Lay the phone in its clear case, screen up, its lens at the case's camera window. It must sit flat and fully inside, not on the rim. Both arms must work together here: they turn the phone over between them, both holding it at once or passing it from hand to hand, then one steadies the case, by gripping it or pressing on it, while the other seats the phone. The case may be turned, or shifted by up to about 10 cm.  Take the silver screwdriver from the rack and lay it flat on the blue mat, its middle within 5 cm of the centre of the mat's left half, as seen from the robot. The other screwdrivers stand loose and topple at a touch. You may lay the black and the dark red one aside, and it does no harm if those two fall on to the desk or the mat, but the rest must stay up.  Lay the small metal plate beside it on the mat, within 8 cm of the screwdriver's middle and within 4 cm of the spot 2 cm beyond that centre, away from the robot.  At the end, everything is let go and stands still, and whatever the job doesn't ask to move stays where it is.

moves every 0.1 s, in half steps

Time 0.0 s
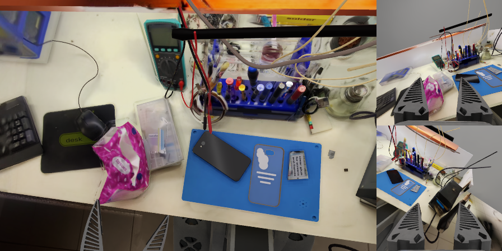C575 R588613222507568573591466522119e630576104 L461619241514536592593527476119e392560104

R487502506498494504500
R474504511500488506500
R459506522498478510500
R444508527497472514500e502500505
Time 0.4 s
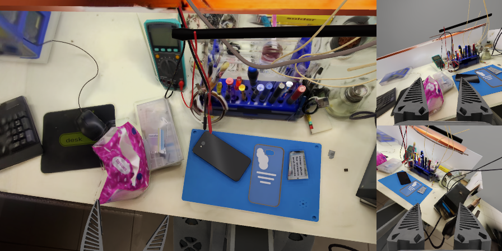C575 R581615225495569572590472534119e630578106 L461619241514536592593527476119e392560104

R442506531498470514500e505490504
R436512526496468516500
R430516523495466517500
R430508534498466516500
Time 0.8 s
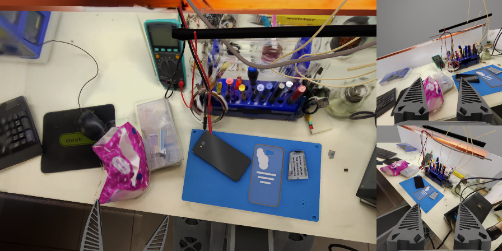C575 R568618230471569566582483554119e631577109 L461619241514536592593527476119e392560104

R422508538498464516500e519474538
R418510542500462517500e526462554
R418518542498468514500
R423522542497476512500
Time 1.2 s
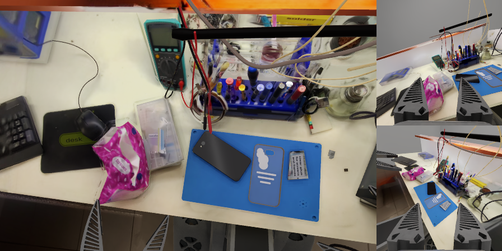C575 R552622237449565556569493572119e635571118 L461619241514536592593527476119e392560104

R433518542500486506494
R445516540501492503494
R453516537502494501494e509500573
R457494554508496501500
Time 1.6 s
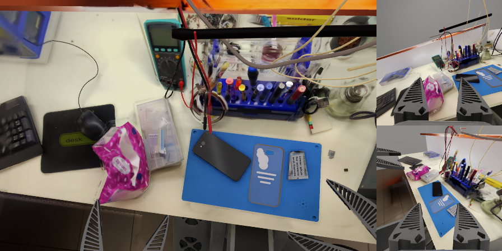C575 R542631240444566549565499576111e637568131 L461619241514536592593527476119e392560104

R449484568510494502500e477598579
R437488571510494502500e457630586
R410494578509492504492e435640603
R400494581509490506492e426614604
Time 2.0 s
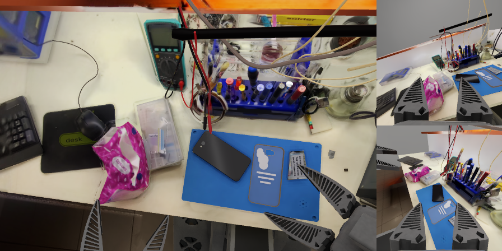C575 R531635249441565548563498578104e630587143 L461619241514536592593527476119e392560104

R404506578506492507490
R403524569502492505495
R413538560502494505495
R426544554502496505500
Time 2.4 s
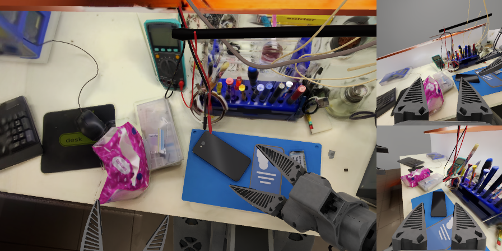C575 R514644261438563546559499581095e616600157 L461619241514536592593527476119e392560104

R443554539
R455558531
R472544521
R480530513
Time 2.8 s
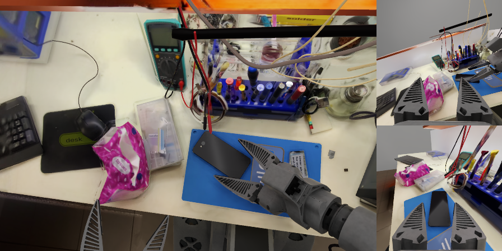C575 R507655266437562546559500581094e609604160 L461619241514536592593527476119e392560104

R490512509
R494502504
R497496503
R497496501
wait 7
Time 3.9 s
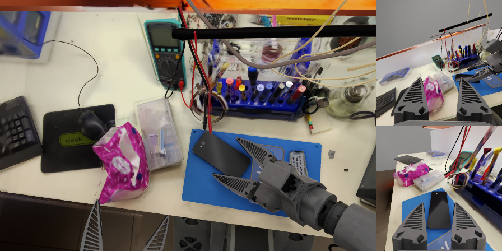C575 R506656267437562546559500581094e608605161 L461619241514536592593527476119e392560104

hold
R497502501
R497504501
R499506502
R499506502
R499506502
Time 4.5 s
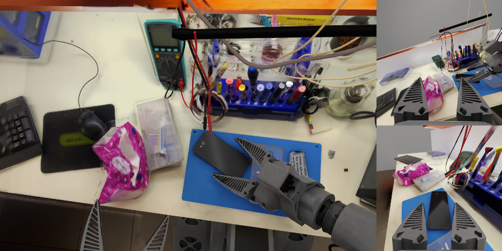C575 R506656267436562546558499581094e608605161 L461619241514536592593527476119e392560104

R499506502
R499506502
R499506502
R499506502
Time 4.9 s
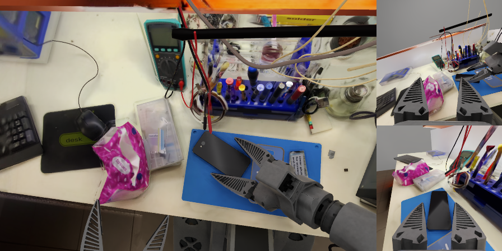C575 R505657267436562546558499581094e608605161 L461619241514536592593527476119e392560104

R499506502
R499506502
R499506502
R499506502
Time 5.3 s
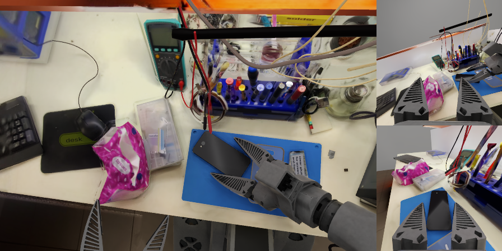C575 R505658267436562546558499581094e607606161 L461619241514536592593527476119e392560104

R499506502
R499506502
R502506501
R502506501
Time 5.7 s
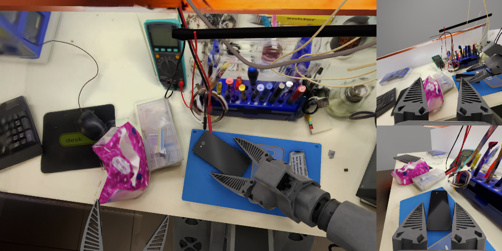C575 R505659268436562546558499581094e607606161 L461619241514536592593527476119e392560104

R500508500
R500508500
R500508500
R500508500
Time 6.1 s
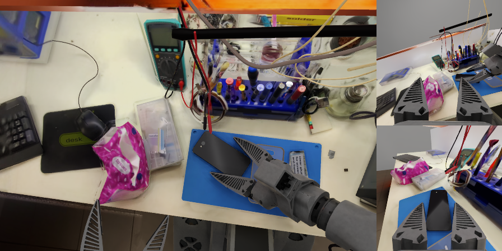C575 R505660268436562546558499581094e607606161 L461619241514536592593527476119e392560104

R500508500
R501508498
R501508498
R501510498
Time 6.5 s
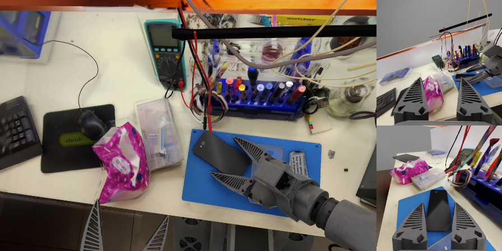C575 R505660268436562546558499581094e607606161 L461619241514536592593527476119e392560104

R501510498
R500510496
R500510496
R500512496
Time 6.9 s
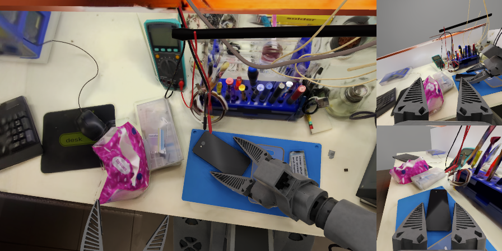C575 R505661268436562547558499581094e606606160 L461619241514536592593527476119e392560104

R502510496
R500510496
R502512496
R500512496
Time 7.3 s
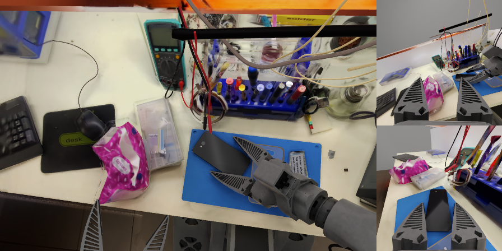C575 R505661269436561547558499581094e606606160 L461619241514536592593527476119e392560104

R500500500500500500500
hold
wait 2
R500502500500500500460
R500502500500500500460
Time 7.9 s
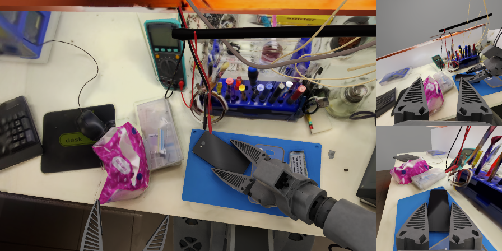C575 R504661268436561546558499581072e606606160 L461619241514536592593527476119e392560104

R502502501500500500460
R504504502500500500460
R502504501500502500460
R502504501500502500460
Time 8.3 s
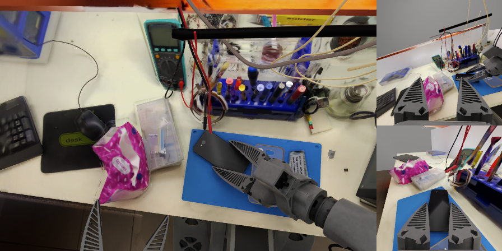C575 R504661269436561547558499581068e606606160 L461619241514536592593527476119e392560104

R503504499
R503504499
R503504499
R503504499
R503504499
R503504499
R503504499
hold
R502494496 L506498500504506502500
R501484492 L513496501509510506500
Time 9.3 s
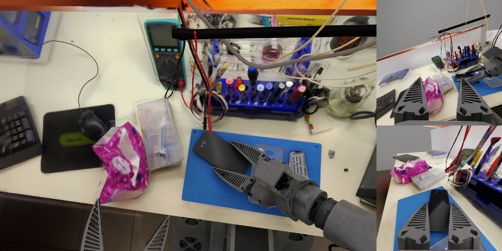C575 R504660268436561547558499581068e607606160 L462618242515534593592529474119e392559104

R498466484496502505490 L525494502516520509500
R499456476494502510490 L537492500521528511500e499492497
R503456465489506521490 L541492499524534514500e502502496
R509462456484510530490 L540492501526536515500
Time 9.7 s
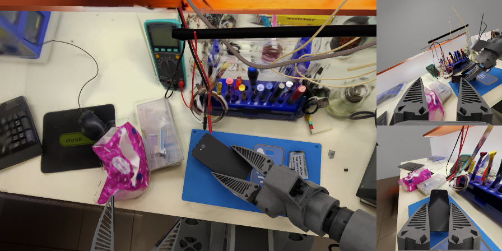C575 R505651263431556546560510579068e610606156 L469616242532522592582542462119e391558105

R511468451479512537490 L542486504528536516494
R512470449476512542490 L548486504531538515494e494526526
R513466451472510543490 L549484502531538515495e497536529
R517466457467510538490 L543482507531536515500
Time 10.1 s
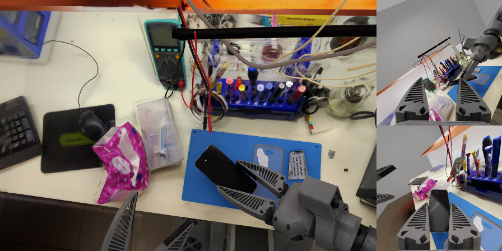C575 R507642255420542543559541570068e614606145 L478614242553508584566559453111e389562112

R524458469463508533490 L545482505530538516500
R527456470459504531490 L548482504530540516500
R529450475459502531490 L548482504530540516495e486524576
R531450476459502531490 L548482504532538517495e488522582
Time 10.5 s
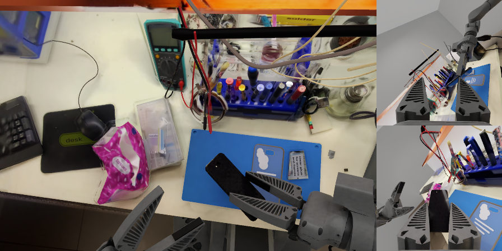C575 R512632249413534535548571552068e616603144 L487611243573500568545575451107e386566126

R531446478461502532490 L548482504533538515495
R532444480462504530490e504496506 L548480504531538515500
R531444482462504530490e502496505 L545478507531538515500
R526452478460502529490 L543478507531536515500
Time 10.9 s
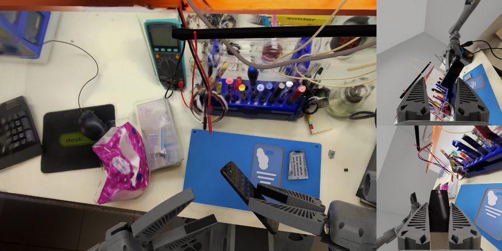C575 R518621245407522529531591528068e618602145 L497610242589497546525588458103e385568144

R525456480463502526490 L537476509531534515500
R528454485469502524490 L535476510529532514500
R527456487471502523490 L532476511527528513494
R522462487472502521490 L530472512525526512494e515518560
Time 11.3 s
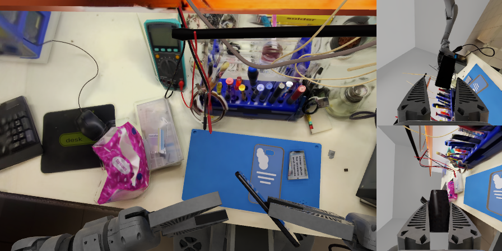C575 R522611241404511527513599506068e621599144 L504608242597500526508595470098e387568160

R522462487472502521490 L529474509526526511495e518526557
R523462486472502521490 L530474510524526510500
R520472489479502515490e525472491 L523476513520520508500
R515482491483500510490e522474494 L514478512517514505500
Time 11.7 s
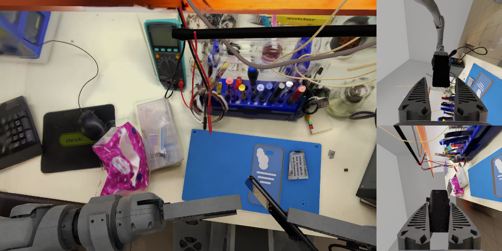C575 R526606238404504526500599488068e624595142 L509606243599504511498599483095e390571170

R509484499491500505490 L509486506508508501500
R505490504 L504492502
R499494502
R499494502
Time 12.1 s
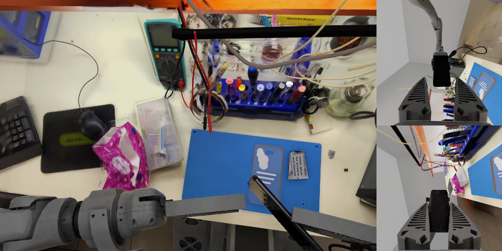C575 R527605239404503526499599486068e626594142 L510604243600504509497599485095e391572172

R499494502
R500494500
R500494500
R500494500
R499494502
R499494502
R500496500
hold
hold
R500496500
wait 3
L512502503
L523504503
L537502509499498497500
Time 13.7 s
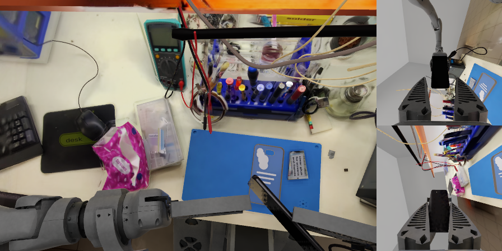C575 R527604239404503526499599486068e626594142 L513606243600504508497599484095e392574173

L547502511
L543500511e509510515
L535496510e507504514
L521494511
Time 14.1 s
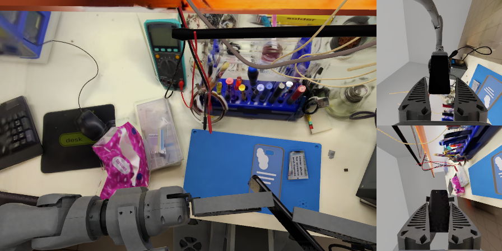C575 R527604239404503526499599486068e626594142 L520606244600504508498599484095e393576175

L514496508
L507498505500498500460
L503498503500498500460
L501500503500500500460
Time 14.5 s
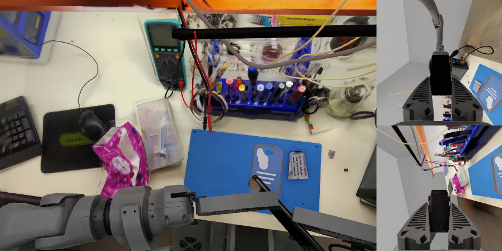C575 R527604239404503526499599486068e626594142 L522606244600503509498599484069e394576176

L501502503500500500460
L501500503500500500460
L499500502500500500460
hold
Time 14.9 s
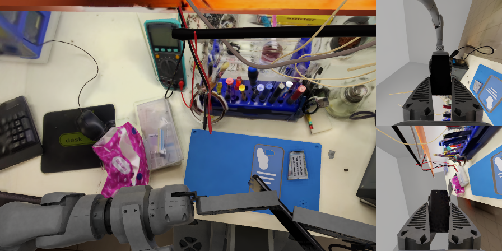C575 R527604239404503526499599486068e626594142 L522606244600503508498599484069e394577176

hold
hold
hold
R498500499502500501528
R498500499502500501528
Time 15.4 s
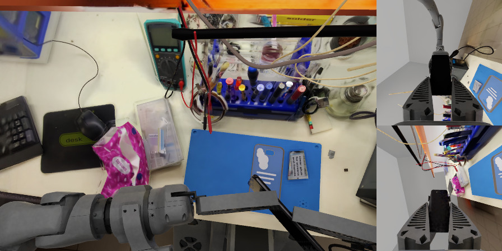C575 R527604239404502526499599486079e626594142 L522606244600503508498599484069e394577176

R500498500500500500526
R503508499499500497505
R503510499
R503510499
